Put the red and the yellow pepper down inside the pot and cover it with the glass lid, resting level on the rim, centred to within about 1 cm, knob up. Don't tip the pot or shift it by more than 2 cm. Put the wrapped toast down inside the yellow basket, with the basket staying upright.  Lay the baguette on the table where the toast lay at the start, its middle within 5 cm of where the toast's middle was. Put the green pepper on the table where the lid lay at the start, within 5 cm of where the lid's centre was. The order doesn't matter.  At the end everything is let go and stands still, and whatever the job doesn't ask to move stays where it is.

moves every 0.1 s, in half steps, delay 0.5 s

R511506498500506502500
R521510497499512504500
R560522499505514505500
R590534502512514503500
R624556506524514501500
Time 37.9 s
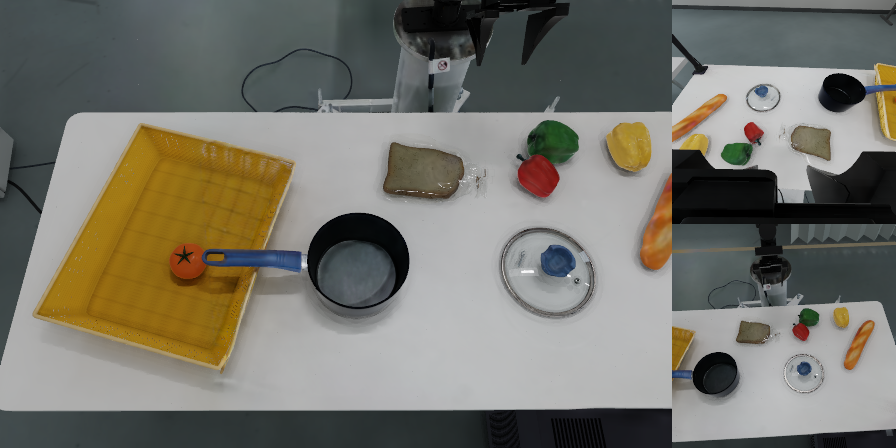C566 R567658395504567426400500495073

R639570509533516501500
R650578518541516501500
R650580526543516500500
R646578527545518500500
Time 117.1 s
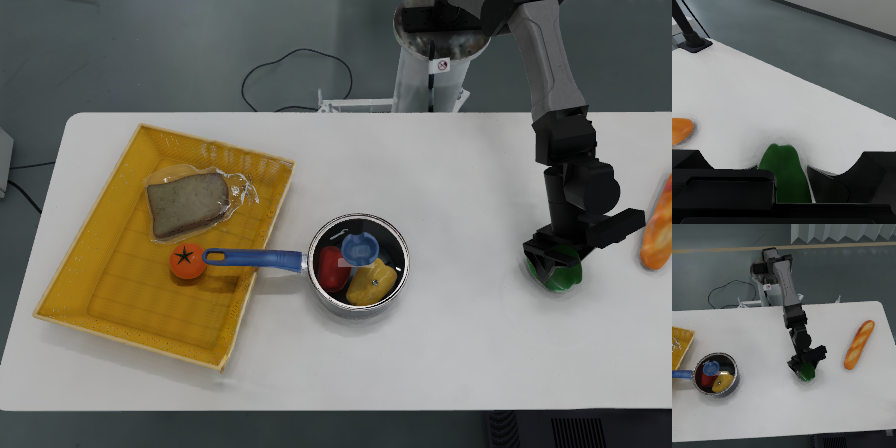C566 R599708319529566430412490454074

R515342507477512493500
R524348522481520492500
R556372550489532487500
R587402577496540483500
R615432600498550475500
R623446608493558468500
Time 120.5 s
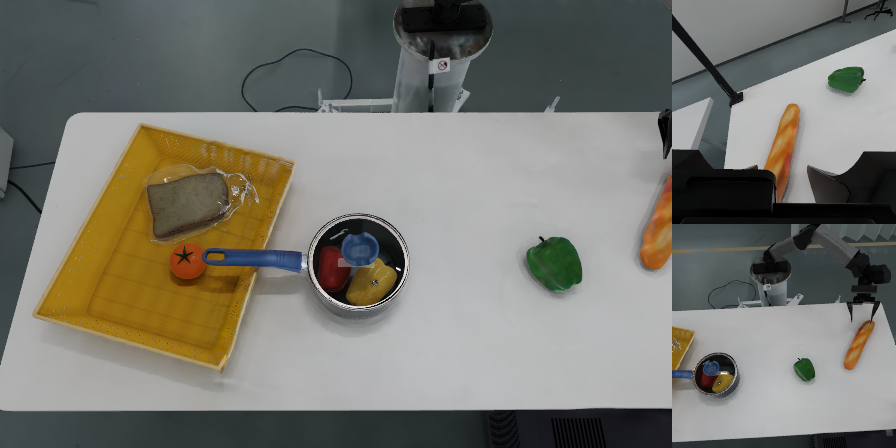C566 R662692369486549414408525529074

R498498456498498498500
R489506430
R481518414
R483534422502498500500
R492544435
R508550463503494503500
R516550485503492503500
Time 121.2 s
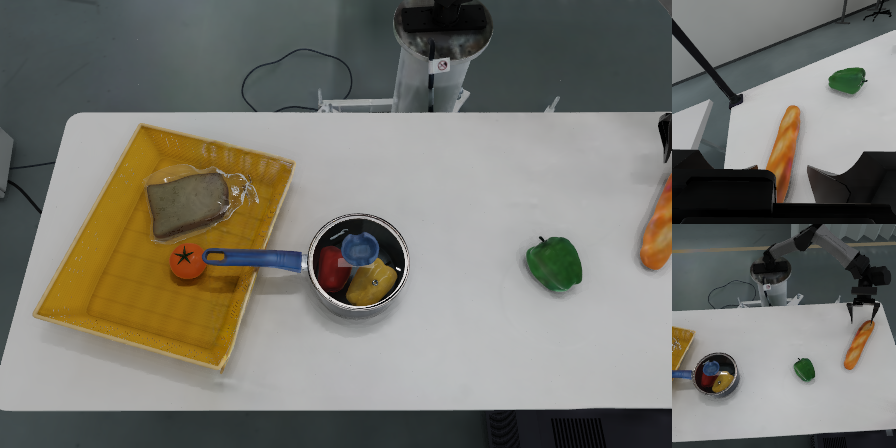C566 R661692365486548414408526530074

R523546499504490501500
R524538501502492500500
R524536503502492500500
R521540505504492501500
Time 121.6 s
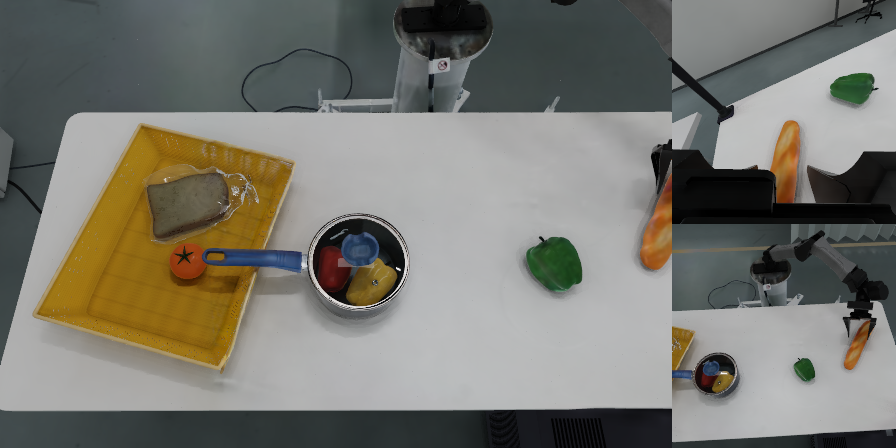C566 R655697351482547414410527534074

R521536507504492501500
R521530509504492501500
R521516509502492500500
R520508511502492498500
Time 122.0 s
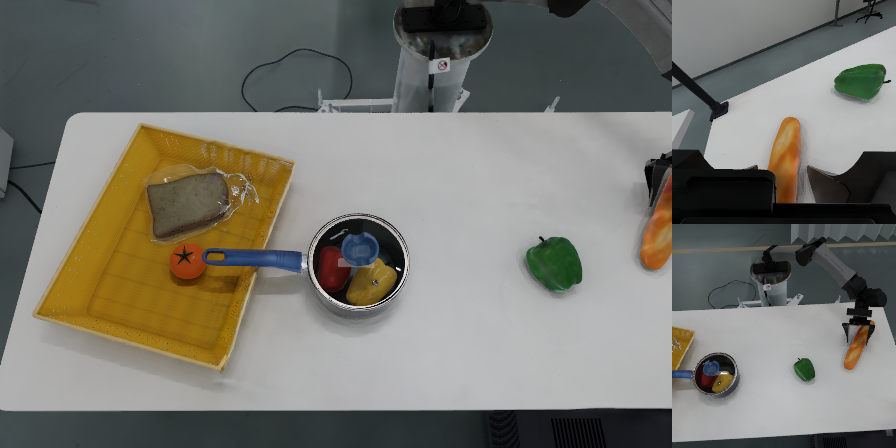C566 R656704348481547414409526534074

R520506511502492498500
R518508510504492501500
R518508512504492501500
R518508512504492501500
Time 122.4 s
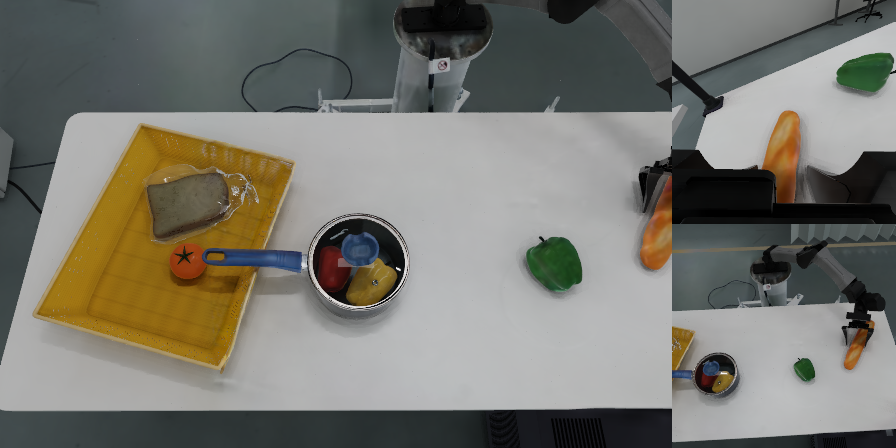C566 R656709348481548414409524534074

R516506512504492501500
R514506511504494501500
R510506509
R508506508
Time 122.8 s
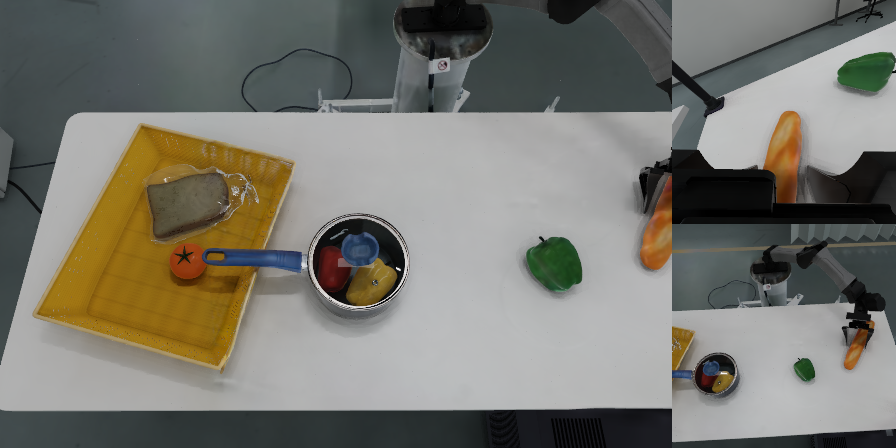C566 R657709348481548414409525534074

R507504506
R505506505
R503504505
R499506504
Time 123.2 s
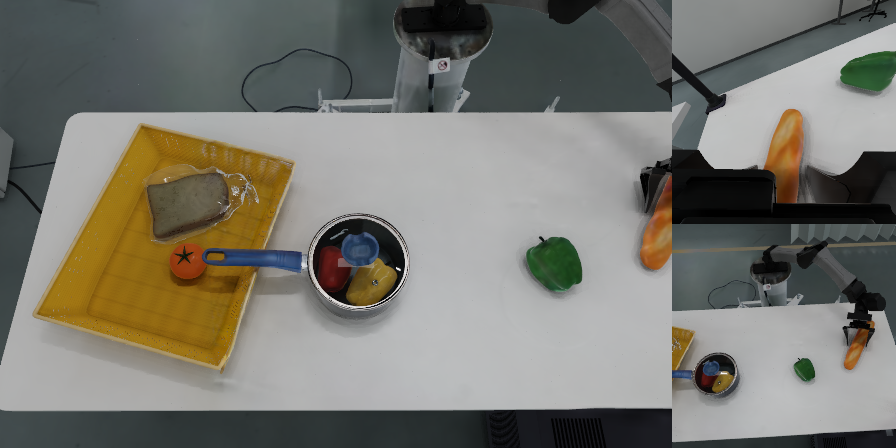C566 R658709348483548414408524532074

R494504501
R494504501
R494504501
R492506498
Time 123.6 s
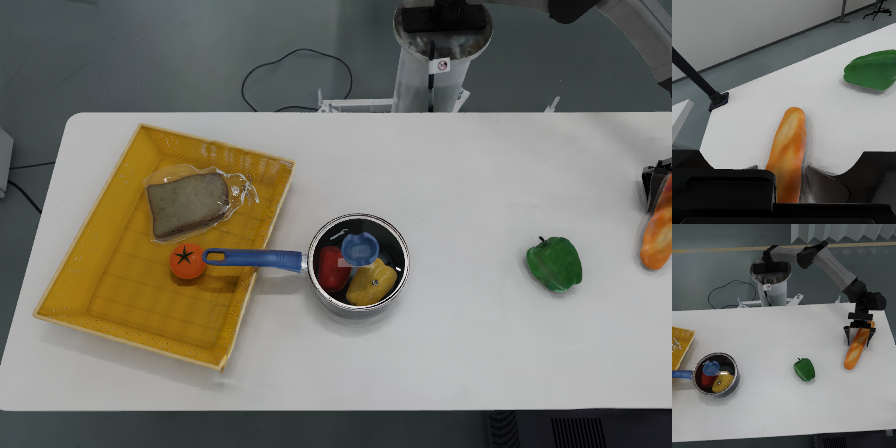C566 R659709349485549414408525530074

R494504499
R494504499
R495488497498502500460
R497472495495502497460
R497444497493500494460
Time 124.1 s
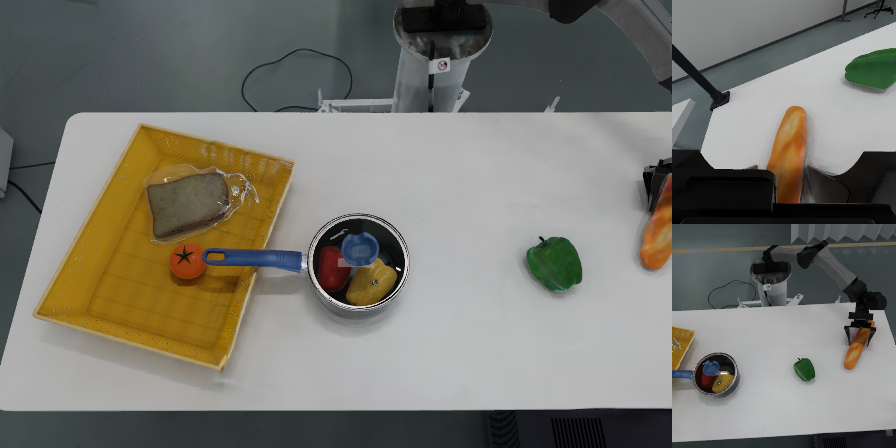C566 R659709349485549414408525530074

R494420499491500494460
R485374501490498491460
R477328501486496489460
R440290501483492484490
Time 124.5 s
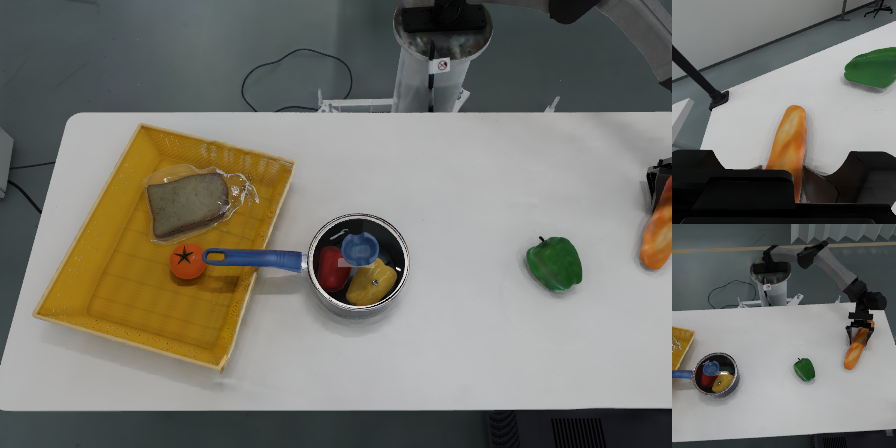C566 R659710349485549414408525531056

R408268498478490481490
R365292498475490482490
R343324487473492484490
R331376492476490488490
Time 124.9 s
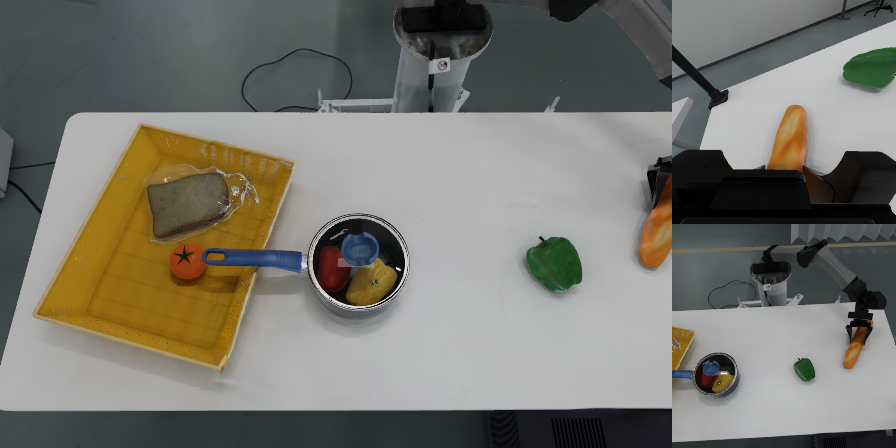C566 R659708351485551415408524531052

R336410501479486493490
R341430513481482496490
R343432515481480496490
R343428513477480495490
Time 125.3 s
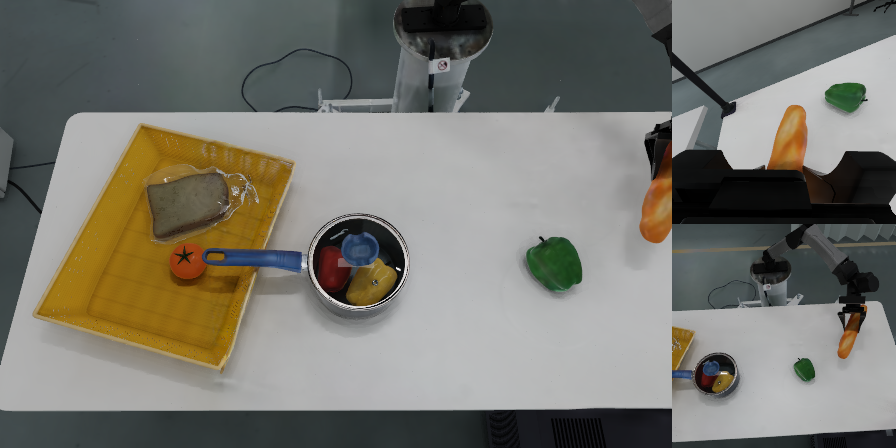C566 R644687356491551415407527526052

R342426511472478496490
R342436511472478498490
R344448512473478500490
R342472509475478502490
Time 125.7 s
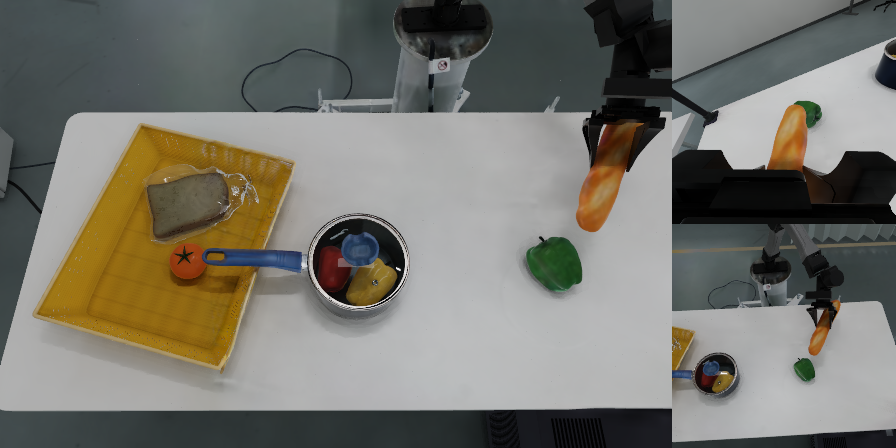C566 R614684359493553416407527524051

R342494507478480505490
R344508508477484509490
R349512507475486511490
R379518499475490513490
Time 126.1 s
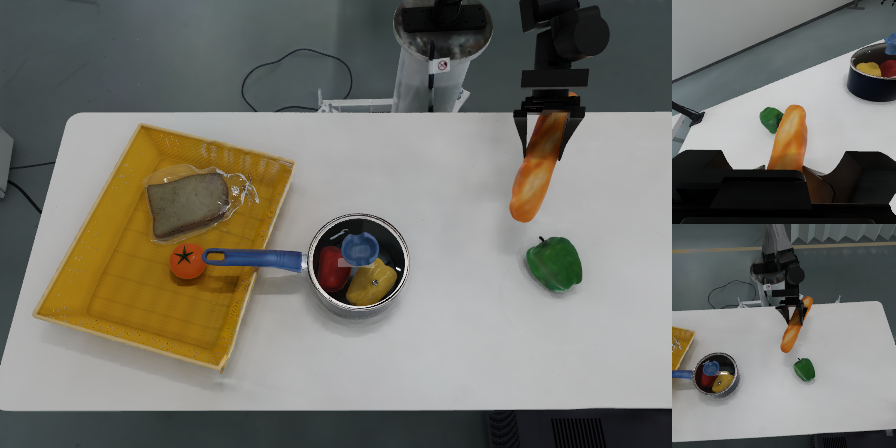C566 R586684364498554416407529521051

R405530495478494515490
R442528493482496514490
R467520490482496514490
R476506488481498512490
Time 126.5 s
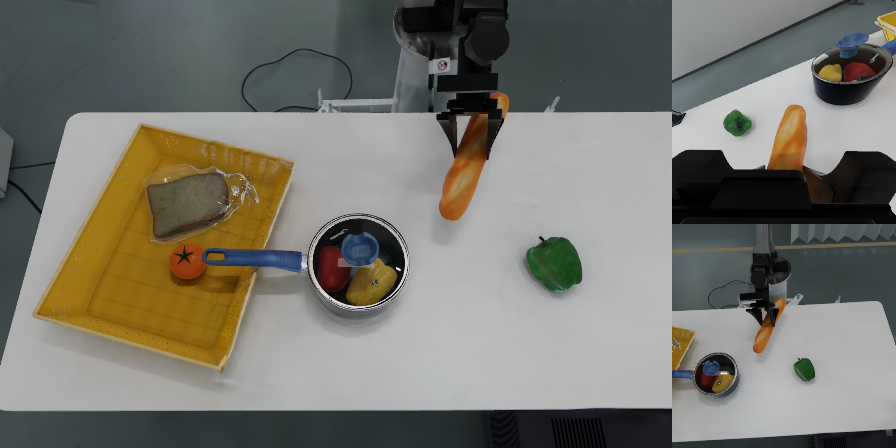C566 R557691368500554416407530520051

R479500485481500512490
R478498487481500512490
R478496489483502511490
R479494491485502511490
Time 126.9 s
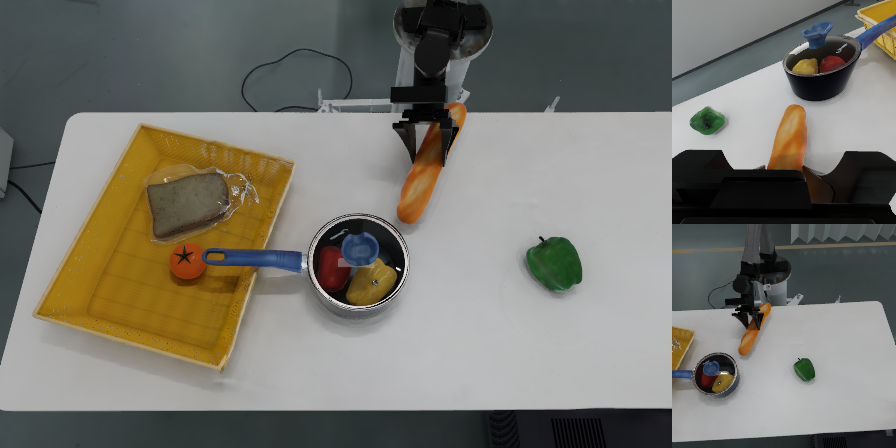C566 R543702371499555416407529520051

R481496496488502509490
R482494498490502508490
R482492500492502508490
R482488500492502508490
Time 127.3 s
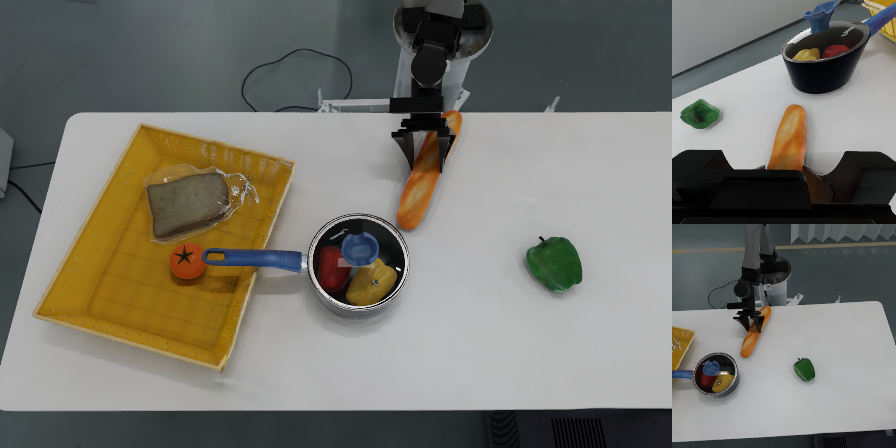C566 R543709371500554416406529518051

R481488502492502508490
R482476500490502508524
R482464498490502508524
R483450504494500507523
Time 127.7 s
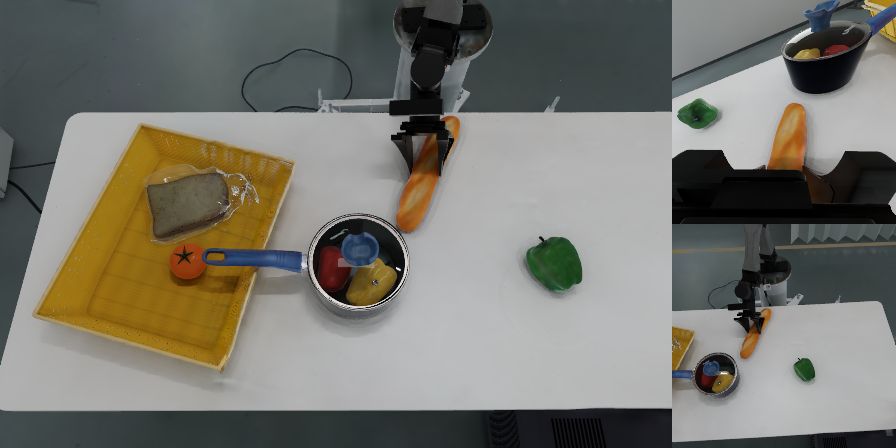C566 R543710370500552415406529517051

R478438514499502506500
R469404520501504504500
R463370516499502506500
R472344524492502508500
